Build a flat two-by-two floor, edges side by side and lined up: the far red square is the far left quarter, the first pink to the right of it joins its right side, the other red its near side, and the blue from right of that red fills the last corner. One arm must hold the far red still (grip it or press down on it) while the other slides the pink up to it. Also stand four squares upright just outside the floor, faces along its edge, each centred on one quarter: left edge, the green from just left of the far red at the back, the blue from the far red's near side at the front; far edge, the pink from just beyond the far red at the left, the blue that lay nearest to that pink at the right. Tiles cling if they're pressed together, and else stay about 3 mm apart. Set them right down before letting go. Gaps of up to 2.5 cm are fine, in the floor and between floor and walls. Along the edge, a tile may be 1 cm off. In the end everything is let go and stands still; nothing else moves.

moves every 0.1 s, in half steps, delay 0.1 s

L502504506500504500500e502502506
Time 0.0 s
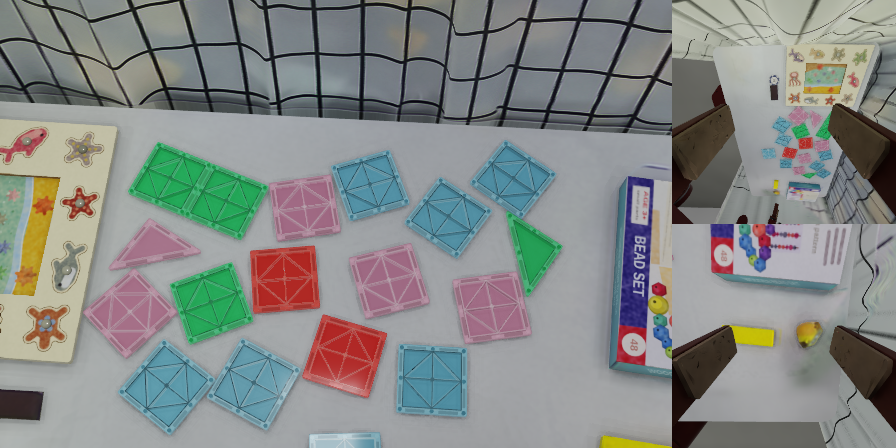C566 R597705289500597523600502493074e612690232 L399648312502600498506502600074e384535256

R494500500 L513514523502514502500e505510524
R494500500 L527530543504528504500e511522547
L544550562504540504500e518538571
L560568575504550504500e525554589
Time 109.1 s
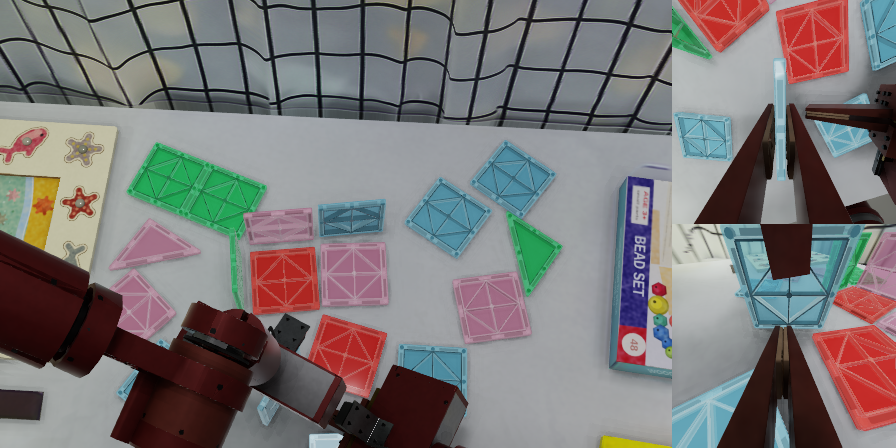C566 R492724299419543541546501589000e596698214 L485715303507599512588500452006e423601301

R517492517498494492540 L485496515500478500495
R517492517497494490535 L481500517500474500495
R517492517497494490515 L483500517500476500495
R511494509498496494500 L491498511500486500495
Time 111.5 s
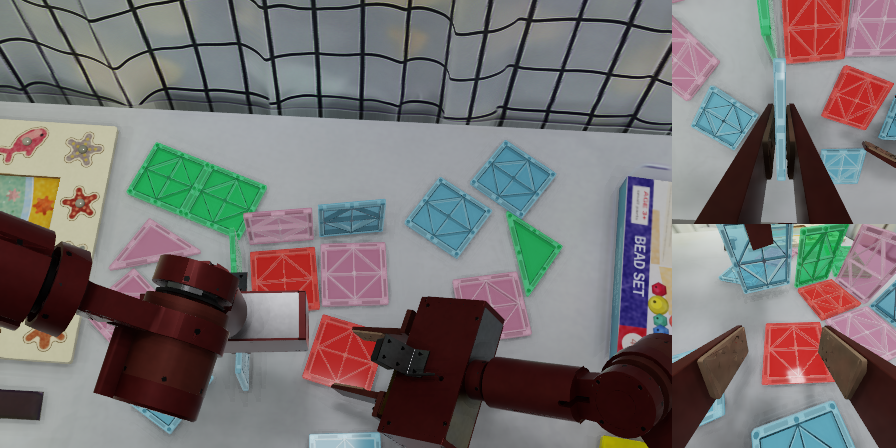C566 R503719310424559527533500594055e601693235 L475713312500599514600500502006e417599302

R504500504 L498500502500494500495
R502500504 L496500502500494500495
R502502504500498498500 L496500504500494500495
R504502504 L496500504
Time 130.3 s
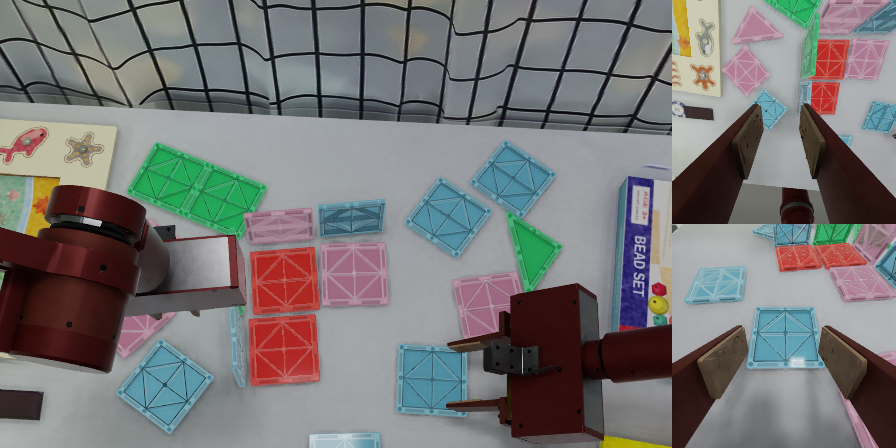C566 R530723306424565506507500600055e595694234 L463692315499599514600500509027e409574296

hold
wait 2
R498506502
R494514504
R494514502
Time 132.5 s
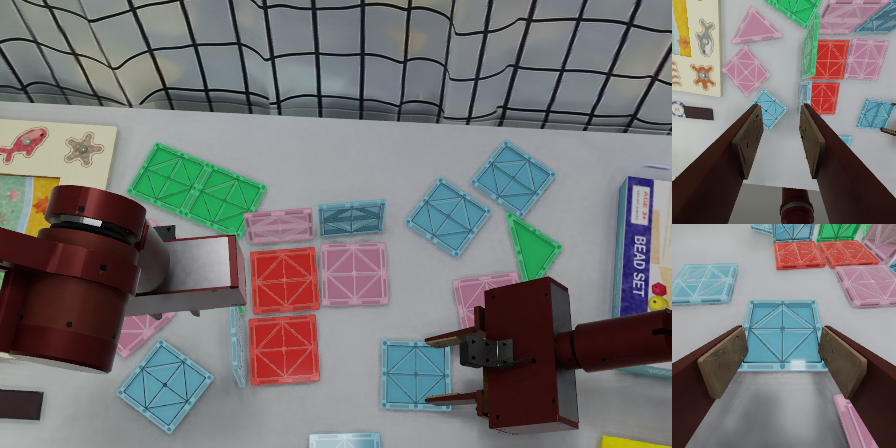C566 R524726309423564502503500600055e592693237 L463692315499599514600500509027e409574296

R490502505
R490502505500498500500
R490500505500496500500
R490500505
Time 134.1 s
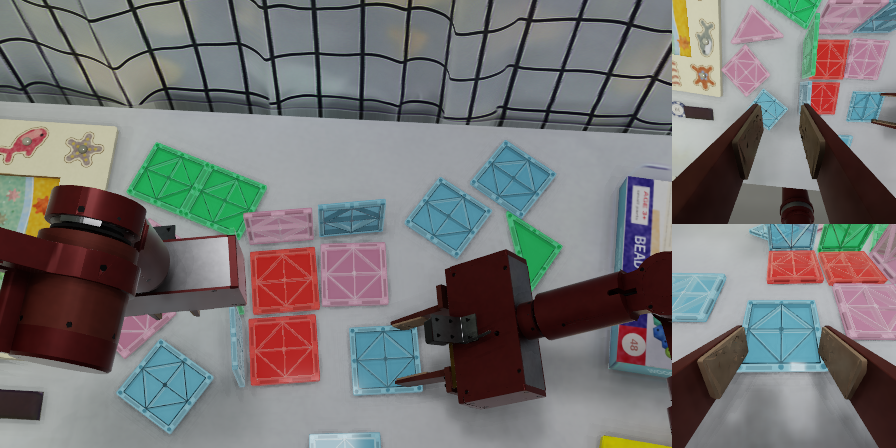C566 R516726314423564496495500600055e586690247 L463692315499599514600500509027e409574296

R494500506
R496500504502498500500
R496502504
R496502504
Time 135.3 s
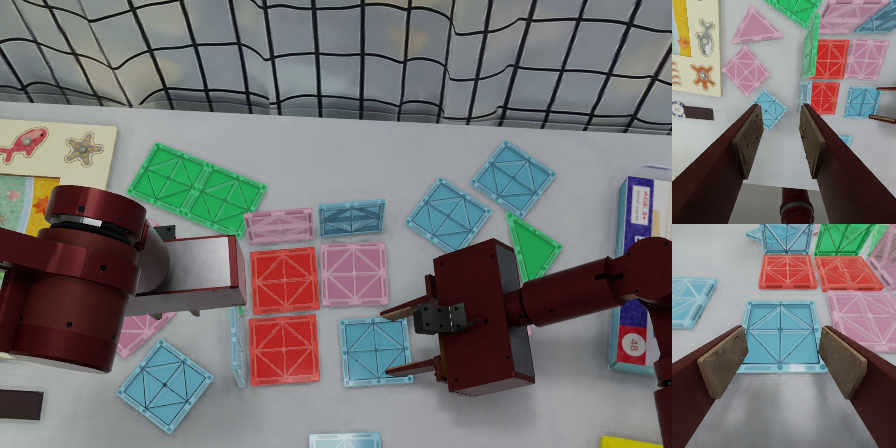C566 R513726316423564495493500600055e583688250 L463692315499599514600500509027e409574296

hold
R498500502
R496502504500498500500
R496502504
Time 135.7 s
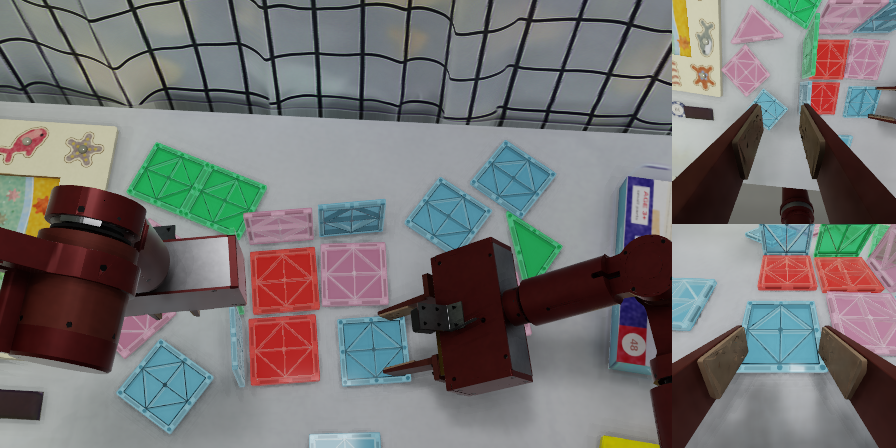C566 R513726317423564494493500600055e582687250 L463692315499599514600500509027e409574296

hold
hold
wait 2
R496500502
R492500502
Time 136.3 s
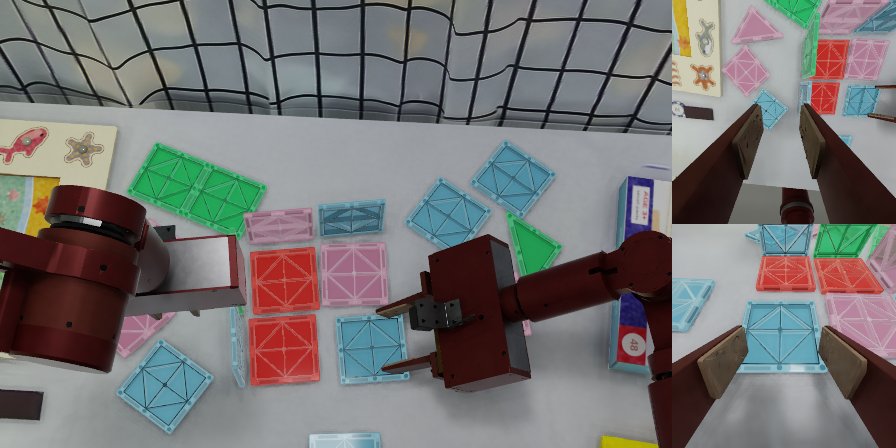C566 R513726317423564494492500600055e582687251 L463692315499599514600500509027e409574296

R488500503
R488502503
R494502502
R494500502
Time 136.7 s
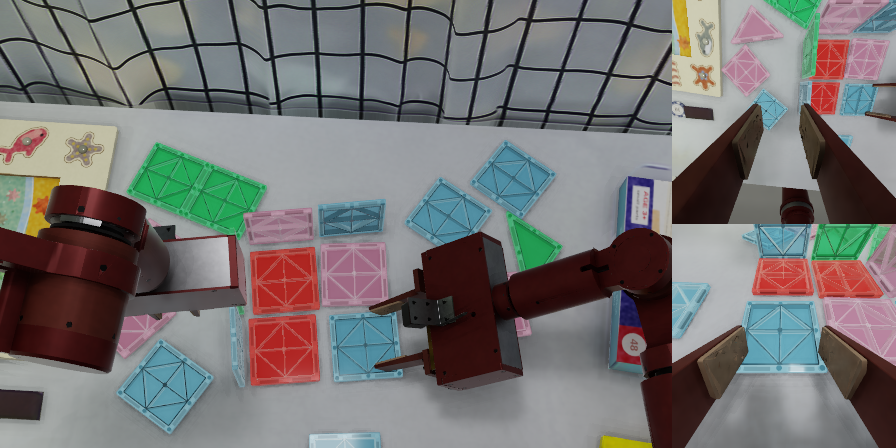C566 R511726318423564494492500600055e581686252 L463692315499599514600500509027e409574296

R492500502
R494502502
hold
hold
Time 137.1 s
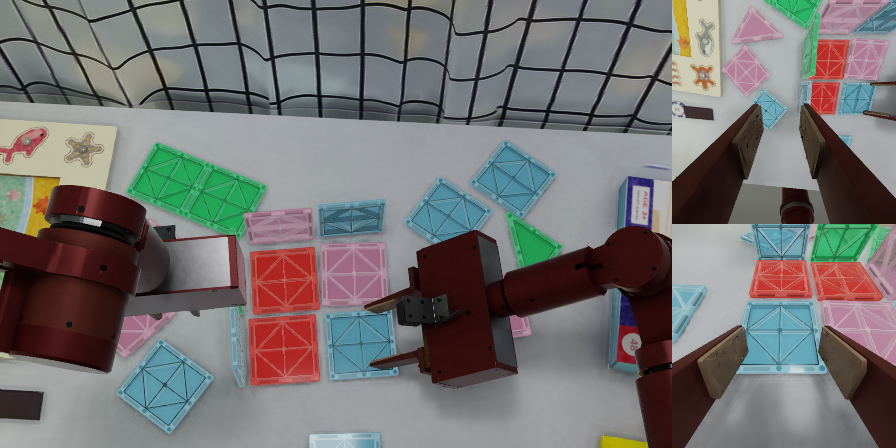C566 R510726318423564494492500600055e580686252 L463692315499599514600500509027e409574296

R500496500
R500490498
R500482500
R500476500e488498501
R500484500e486498501
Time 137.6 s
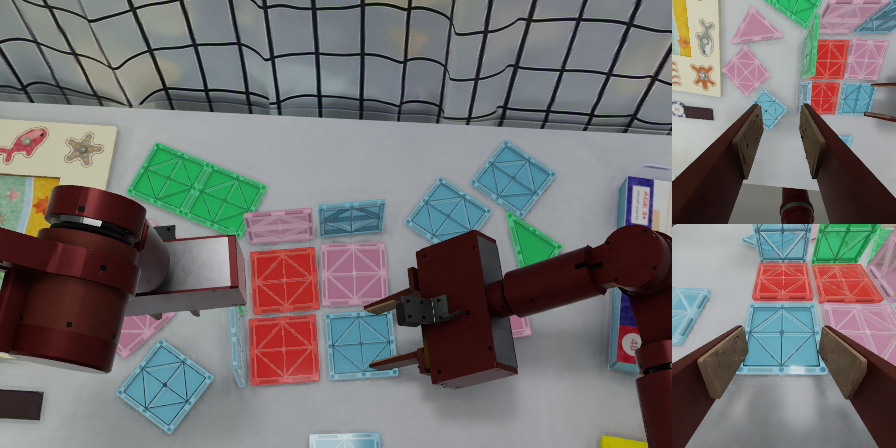C566 R510725318424564494492501600055e580686252 L463692315499599514600500509027e409574296

R498496500
hold
hold
hold
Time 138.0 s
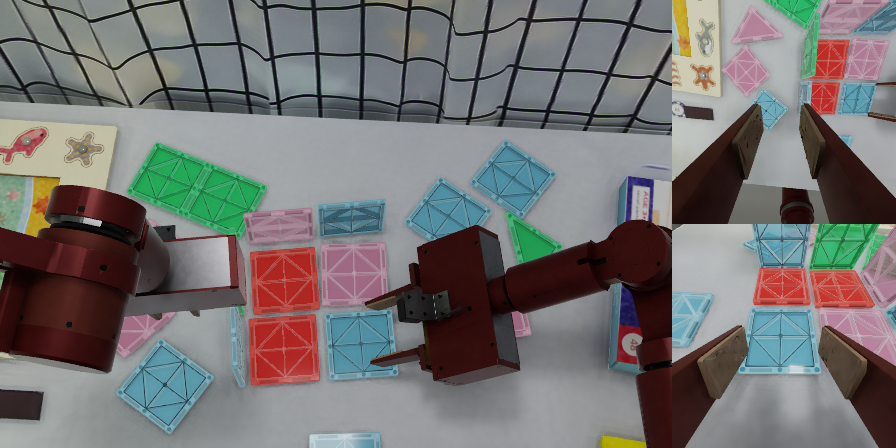C566 R510723318424564494492500600055e579686252 L463692315499599514600500509027e409574296

hold
R500488500
R500476500
R502474498
R504474498
R508474496
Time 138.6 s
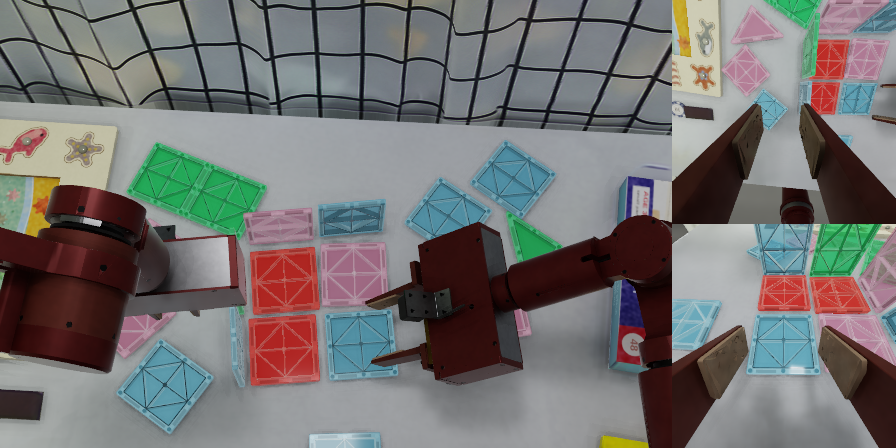C566 R510720317424564493492501600055e579686253 L463692315499599514600500509027e409574296

R512476493
R514478493
R514478493
R514478493
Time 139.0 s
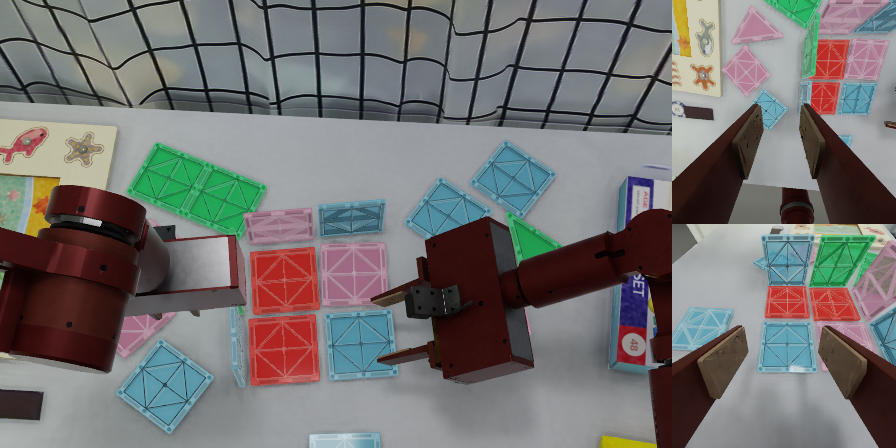C566 R511714316424564493492500600055e579686253 L463692315499599514600500509027e409574296

R514478493e496500498
R514478493e494500498
R512480491
R508488496
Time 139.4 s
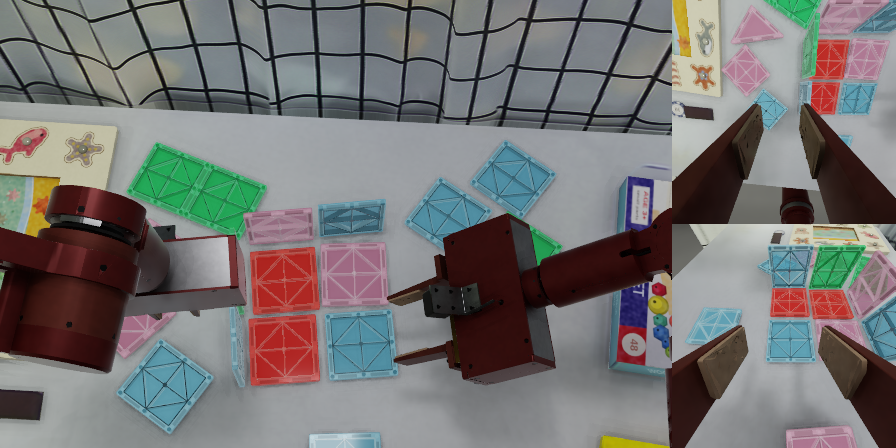C566 R515710315424565494492500600055e580686252 L463692315499599514600500509027e409574296

R502496500
R500500500
hold
hold
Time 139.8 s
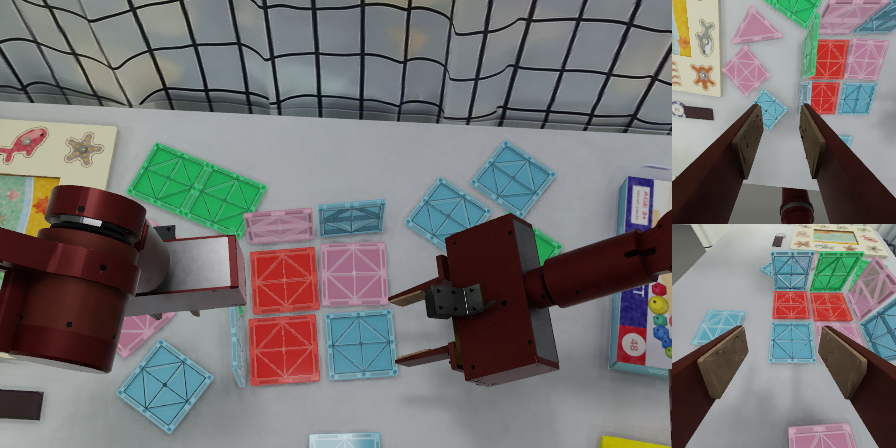C566 R515709314424564493492500600055e580686252 L463692315499599514600500509027e409574296

hold
hold
hold
hold
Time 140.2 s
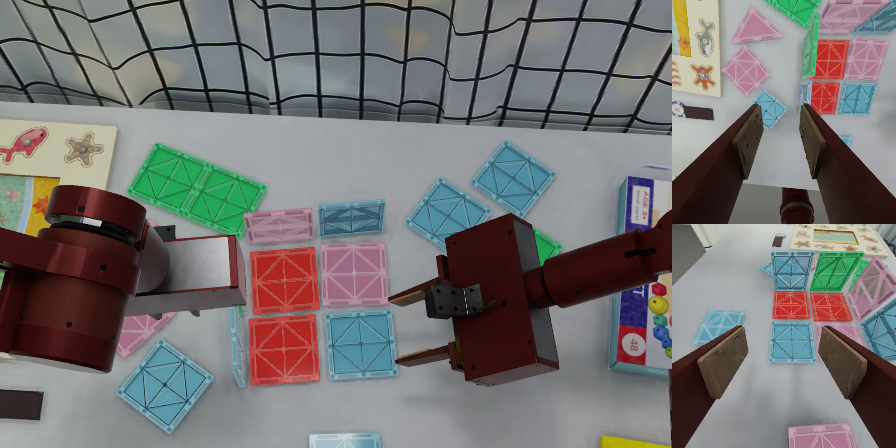C566 R515709314424564493492500600055e580686252 L463692315499599514600500509027e409574296

hold
hold
hold
hold
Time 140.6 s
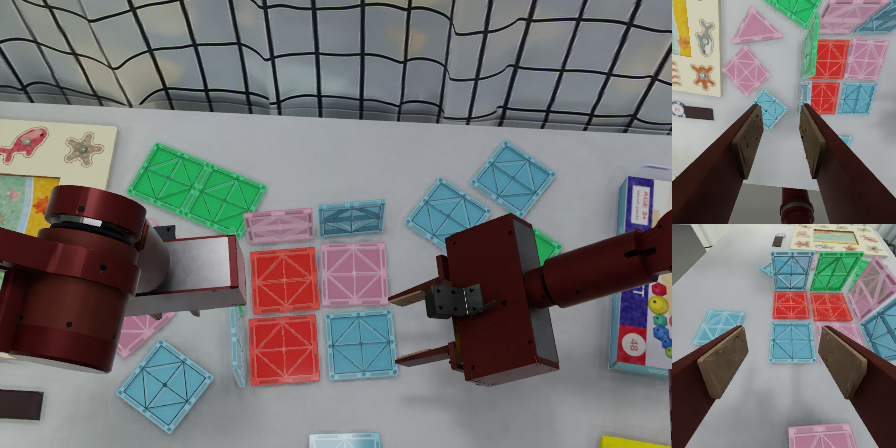C566 R515709314424564493492500600055e580686252 L463692315499599514600500509027e409574296

hold
hold
hold
hold
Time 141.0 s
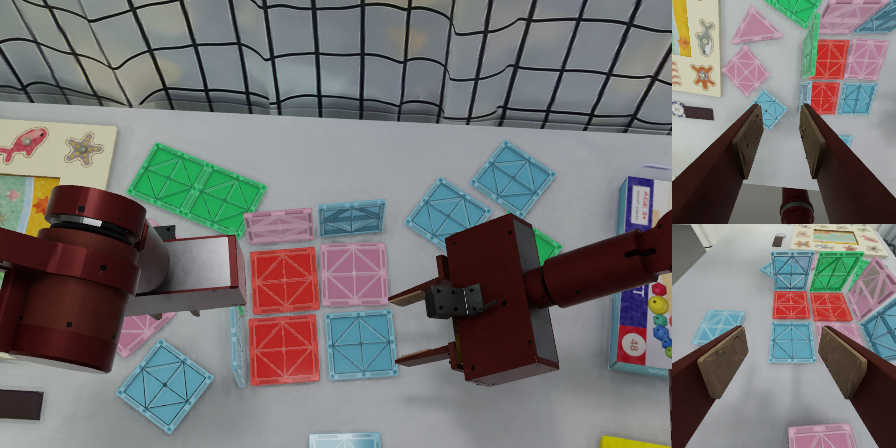C566 R515709314424564493492500600055e580686252 L463692315499599514600500509027e409574296

done
